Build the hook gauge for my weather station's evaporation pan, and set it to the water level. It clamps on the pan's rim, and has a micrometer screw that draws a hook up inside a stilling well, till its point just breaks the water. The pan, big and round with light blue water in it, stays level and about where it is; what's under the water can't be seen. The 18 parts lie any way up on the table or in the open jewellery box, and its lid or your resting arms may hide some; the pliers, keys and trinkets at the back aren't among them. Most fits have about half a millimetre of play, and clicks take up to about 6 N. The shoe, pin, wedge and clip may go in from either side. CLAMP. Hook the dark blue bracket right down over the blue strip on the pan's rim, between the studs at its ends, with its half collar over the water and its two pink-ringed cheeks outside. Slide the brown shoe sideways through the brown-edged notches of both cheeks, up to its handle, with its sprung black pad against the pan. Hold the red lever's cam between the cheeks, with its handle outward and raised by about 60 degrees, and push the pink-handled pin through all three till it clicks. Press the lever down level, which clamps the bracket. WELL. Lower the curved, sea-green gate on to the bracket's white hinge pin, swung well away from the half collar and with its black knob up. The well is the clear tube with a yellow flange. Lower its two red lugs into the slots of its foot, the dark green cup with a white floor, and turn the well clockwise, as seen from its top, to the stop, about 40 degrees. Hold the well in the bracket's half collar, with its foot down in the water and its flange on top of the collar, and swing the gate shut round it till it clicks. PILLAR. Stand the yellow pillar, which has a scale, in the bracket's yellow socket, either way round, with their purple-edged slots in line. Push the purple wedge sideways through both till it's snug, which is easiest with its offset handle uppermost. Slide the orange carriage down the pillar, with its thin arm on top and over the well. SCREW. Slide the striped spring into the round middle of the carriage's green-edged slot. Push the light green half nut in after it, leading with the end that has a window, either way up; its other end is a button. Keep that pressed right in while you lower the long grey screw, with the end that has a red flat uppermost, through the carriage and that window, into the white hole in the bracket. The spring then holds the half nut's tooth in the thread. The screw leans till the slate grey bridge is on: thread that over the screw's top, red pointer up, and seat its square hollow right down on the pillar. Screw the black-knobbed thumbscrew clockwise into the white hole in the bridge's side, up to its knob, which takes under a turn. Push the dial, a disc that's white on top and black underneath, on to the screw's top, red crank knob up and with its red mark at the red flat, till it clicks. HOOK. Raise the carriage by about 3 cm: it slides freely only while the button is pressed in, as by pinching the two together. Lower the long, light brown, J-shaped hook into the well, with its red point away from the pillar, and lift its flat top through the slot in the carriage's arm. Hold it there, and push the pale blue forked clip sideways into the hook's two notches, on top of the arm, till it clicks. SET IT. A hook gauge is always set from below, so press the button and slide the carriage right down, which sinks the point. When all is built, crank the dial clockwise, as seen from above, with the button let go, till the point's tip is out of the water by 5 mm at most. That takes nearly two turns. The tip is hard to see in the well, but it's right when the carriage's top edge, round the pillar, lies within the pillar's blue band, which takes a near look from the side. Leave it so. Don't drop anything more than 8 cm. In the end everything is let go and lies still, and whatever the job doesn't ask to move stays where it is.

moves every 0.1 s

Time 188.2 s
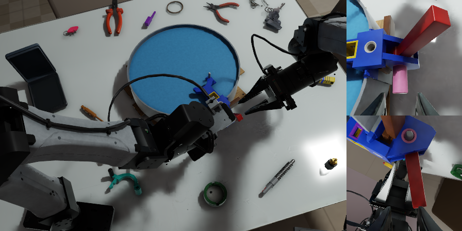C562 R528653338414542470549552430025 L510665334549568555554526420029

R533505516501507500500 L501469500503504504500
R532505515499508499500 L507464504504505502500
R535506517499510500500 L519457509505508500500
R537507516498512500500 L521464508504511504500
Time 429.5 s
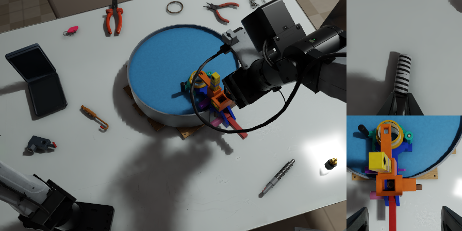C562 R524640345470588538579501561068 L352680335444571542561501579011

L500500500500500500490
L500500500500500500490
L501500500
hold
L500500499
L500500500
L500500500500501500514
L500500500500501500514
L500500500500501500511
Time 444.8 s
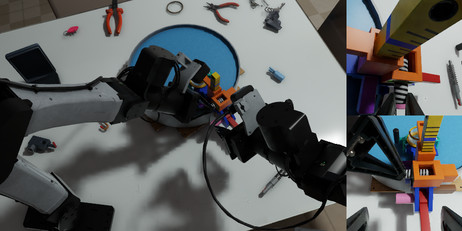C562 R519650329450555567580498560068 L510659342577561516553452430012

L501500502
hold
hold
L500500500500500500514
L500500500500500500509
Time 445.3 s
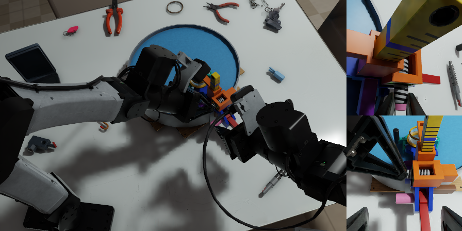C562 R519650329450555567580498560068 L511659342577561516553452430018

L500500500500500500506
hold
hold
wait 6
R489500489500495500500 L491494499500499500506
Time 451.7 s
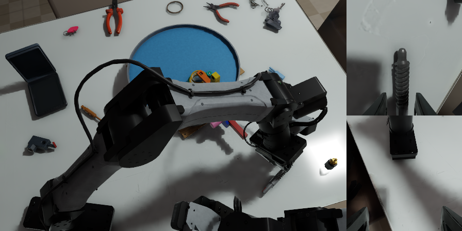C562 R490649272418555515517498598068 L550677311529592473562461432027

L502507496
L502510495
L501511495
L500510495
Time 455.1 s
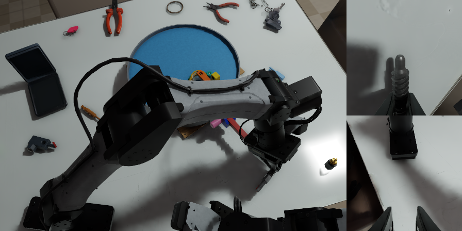C562 R490649272418555515517498598023 L546676311525592470570461440013

L493435524493476492490
L491439518491476494490
R510490503503503501500 L491448513491478495490
R520479506505506501500 L492455511492481496490
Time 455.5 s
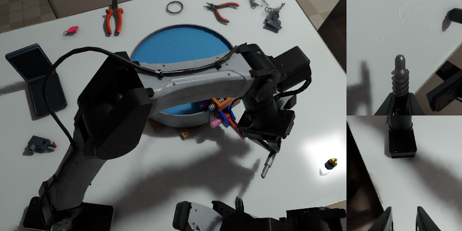C562 R492648272419556516518497598023 L544663316534589470580455461013

R527468509507508502500 L492457509492482496490
R517475509505507502500 L495464508495487496490
R515476513506509502500 L494463508495488495490
R520479516507511499500 L493462508495487495490
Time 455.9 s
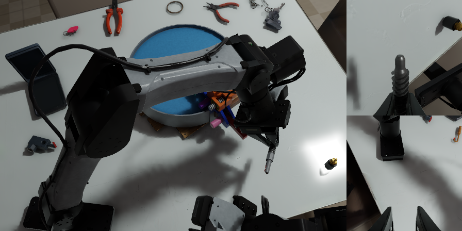C562 R498640274419554523523493597023 L542659317537587469585454473013

R526473519509513500500 L491458509494485495490
R517476515507510502500 L493461509496488495490
R518477517507511502500 L493461508495488495490
R524481519508512499500 L492462507494487495490
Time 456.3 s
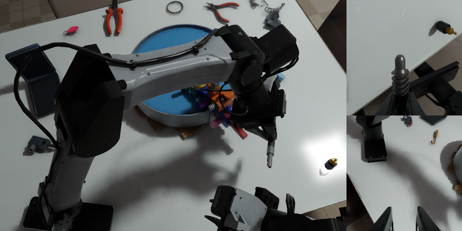C562 R507632279423552536533484593023 L540653319542585468587453488013

R529476522509513500500 L491460508493486495490
R519479517507511501500 L492463507496489495490
R520481518508511501500 L492463506495488495490
R526482520508512499500 L491463506494487495490
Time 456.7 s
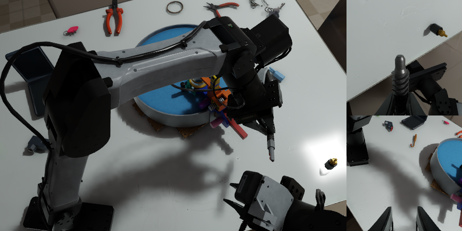C562 R515625284427549547542478588023 L539648320545583468588452501013

R531481524509514498500 L490461507493486495490
R522482519507511501500 L492465507495489495490
R523482520508512500500 L491464505495489495490
R528485521509513497500 L489464504494488496490
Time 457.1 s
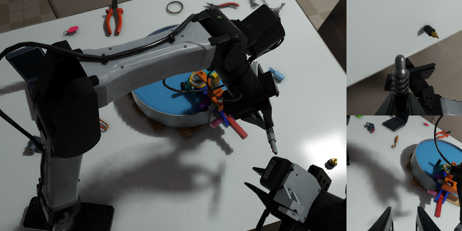C562 R523619288431545557550472582023 L537644321549581468587453514013

R533481525510515498500 L488461505493486496490
R523484520508512500500 L490465505495489495490
R523487521508513498500 L490465504494489495490
R523491521508514495500 L489467503493488495490
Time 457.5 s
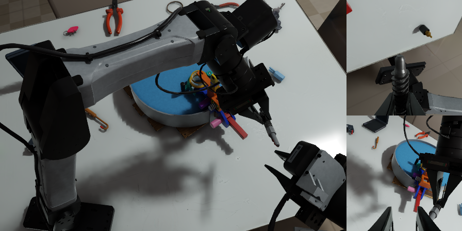C562 R530614293437541566558468575023 L535639322552579468585454526013

R524490522508514496500 L489466504493488496490
R521490520508513497500 L490466504495489495490
R515495519507511496500 L491466503495490495490
R509499518505510495500 L491468503496491495490
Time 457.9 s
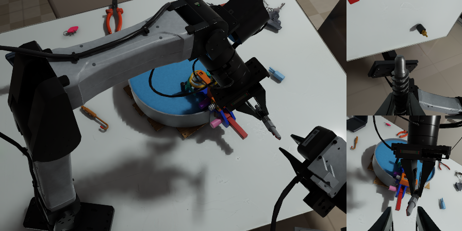C562 R536611299447537576567463564023 L533635322556577469581457539013

R505501516504509495500 L492470503496492495490
R502504513503507494500 L492472502497493495490
R500507512503506493500 L491473502497494495490
R499508513502506493500 L491473502497494495490
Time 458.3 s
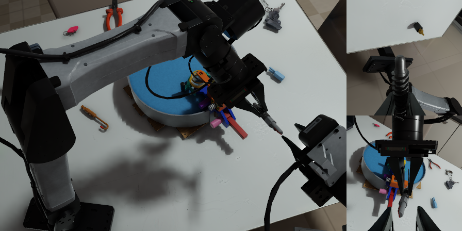C562 R537609303453535581572462558023 L532632323558575469579459546013

R499510513502506493500 L491473503498494495490
R499512510501505492500 L492475502498495495490
R498513506500503492500 L493477501499496495490
R498513504500502493500 L494478501500497496490
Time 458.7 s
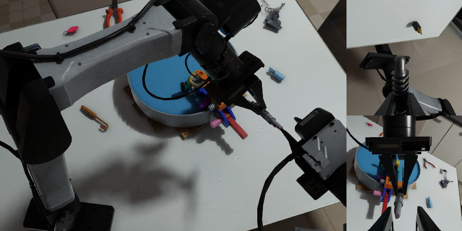C562 R537609305456534583573460555023 L531631323559574469577460550013

R499512503500502494500 L495479501501498495490
R500511503500502494500 L495478502502499495490
R500511503500502494500 L495479502502499495490
R500510503500501495500 L496481502502499496490
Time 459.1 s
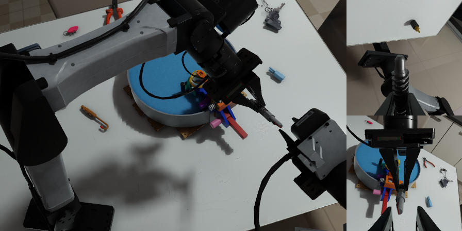C562 R536610305457536583573459555023 L530628323561573470575458551013

R501509503500501496500 L498487501502499497490
R501506501 L500494501
R499503500 L501498501
hold
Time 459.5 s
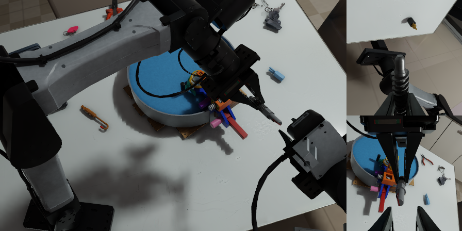C562 R537612306459537584572456554023 L530626323562572470574457551013

hold
hold
hold
hold
hold
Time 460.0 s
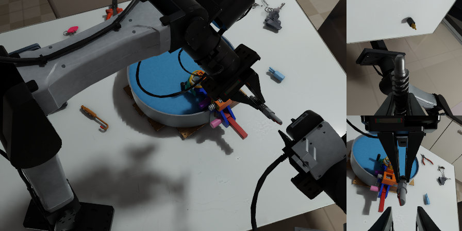C562 R537612306459537584572456554023 L530626323562572471574457551013

hold
R497503505500500499505
R494505509500500498505
R493509510499499495500
R493509508499497495500
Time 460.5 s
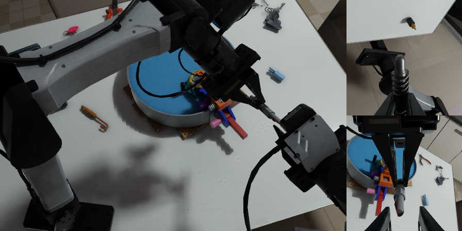C562 R536613309462536585573456552027 L530626323563572471574456551013

R494507504499496496500
R495505503499496498500
R494504504499497499500
R494505505
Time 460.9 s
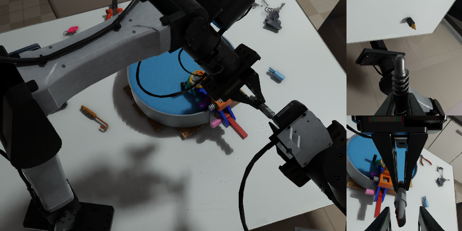C562 R534614311461537584571454553027 L530626323563572471574456551013

R494506505499498498500
R495505504
R497503502
R498501500
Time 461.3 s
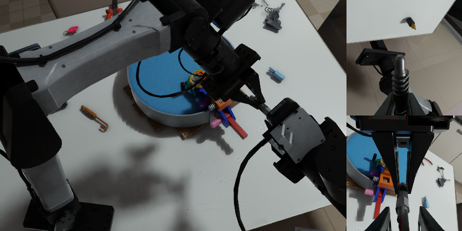C562 R533616313462538584570453553027 L530626323563572471574456551013

hold
hold
R499500499500499501472
R499500500500499501472
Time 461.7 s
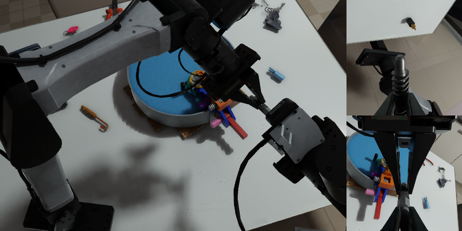C562 R533616313461538584570453554009 L530626323563572471574456551013

R500500500500499501492
R500500499500499501491
R500500499500499501491
hold
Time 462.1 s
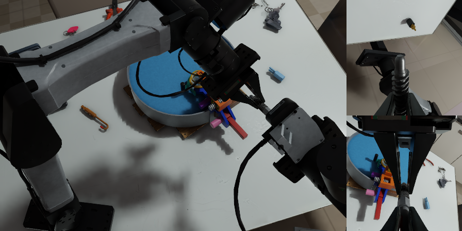C562 R533616313461538584570453554009 L530626323562573471574456551013

hold
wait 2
L500499499499501500514
L500499499499501500509
L500499500499501500506
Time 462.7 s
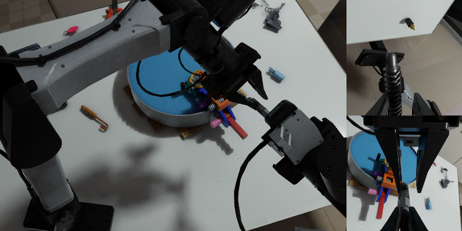C562 R532617312459539583569454556009 L530625323563572471574456551023

R501497501
R502496501
R502496501 L500503500
R501496501 L500503500
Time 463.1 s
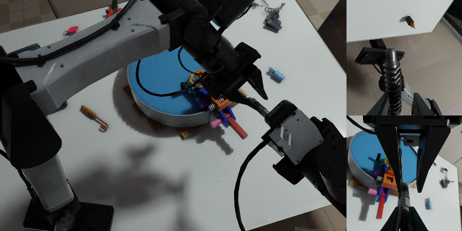C562 R532617312459539583569454556009 L530625323563572470574456551023

R501497501 L500504501
R502496501 L500504501
R502496501 L500504501
R501497501 L500504501
R501497501 L500504501
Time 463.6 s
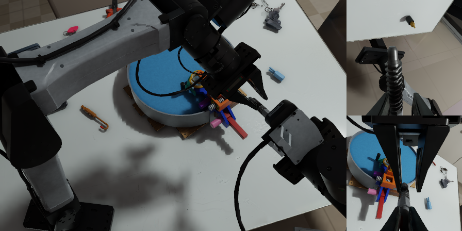C562 R533617313460539583569453555009 L530625323563572470574456551023

R501497500 L500504501
R500497500 L500504501
R500497500 L500503501
R499497500
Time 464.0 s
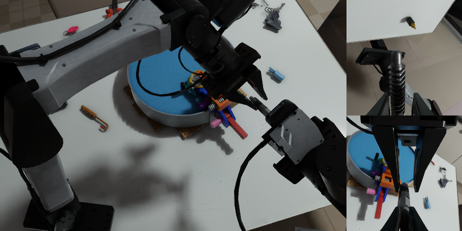C562 R533617313460539583569453555009 L530625323562572470574457551023

R499497500
R499497500
R500498500
hold
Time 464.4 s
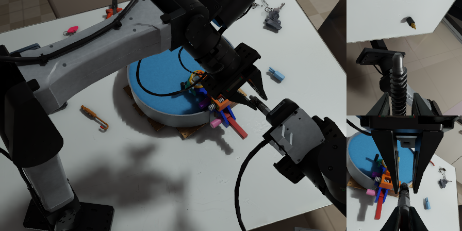C562 R533616313460538583570453555009 L530625323562572470574457551023

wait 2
L494494502
L489487505
L486480508
L487476509503500497500
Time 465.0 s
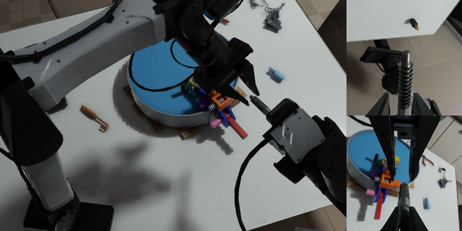C562 R533616313460538583570453555009 L526623324561573469575460552023

L492482505503501497500
L497487501503501496500
L500490498502501497500
L499491498501501497500
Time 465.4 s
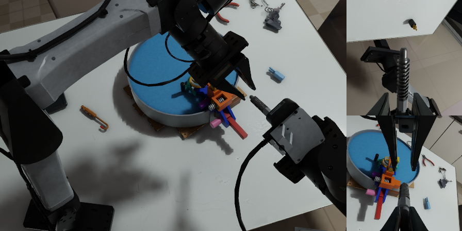C562 R533616313460538583570453555009 L524621326561573470575459552023

L499491498502501497500
L499492498502501497500
L499492498
L499493498
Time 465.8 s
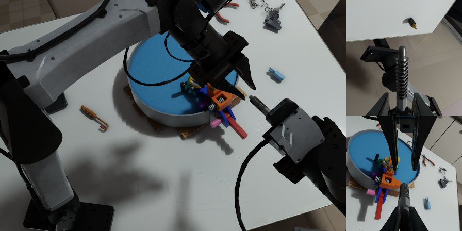C562 R533616313460538583569454555009 L524620326562573470575458551023

L499494499
L500496499
hold
hold
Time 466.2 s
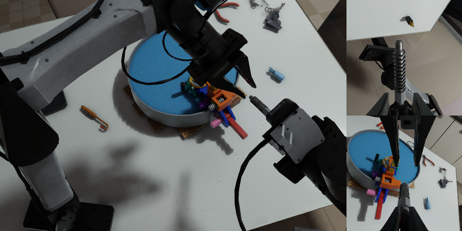C562 R533616313460538583569454555009 L524619326563572471574456551023

hold
L488495506502498500509
L475489512504496499509
L465485517506495498506
L462492519507495499500
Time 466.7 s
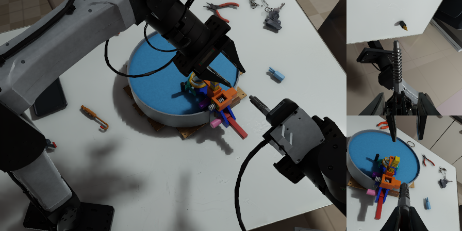C562 R533616313460538583569454555009 L517613331567571478569450551031

L463502521508495501500
L463510524508495502500
L474512517505497503500
L474512518507497503500
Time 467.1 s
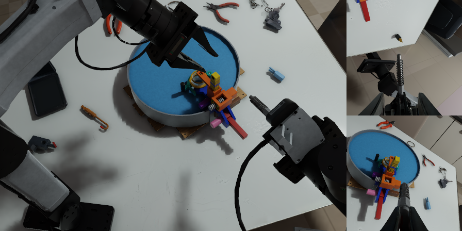C562 R533616313460538583569454555009 L507612337570570487565444551031

L471513520508496504500
L464514526510494504500
L473512519508496504500
L472514517508497505500
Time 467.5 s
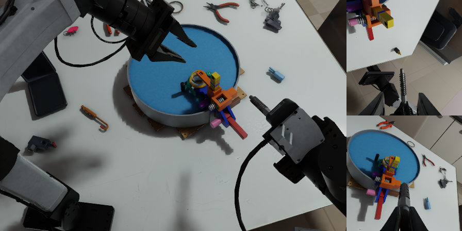C562 R533616313460538583569454555009 L498612344570571498562440550031

L469517519509496505500
L461519524511494505500
L472516516507496505500
L471516514507496506500
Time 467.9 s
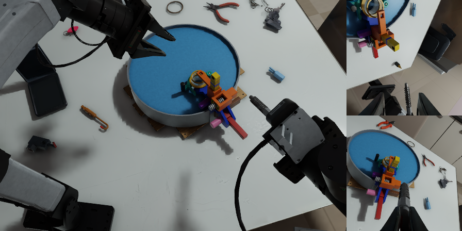C562 R533616313460538583569454555009 L488614350570571509560435547031

L468518515508496507500
L459521519509493508500
L470517513507496507500
L469518511507496508500
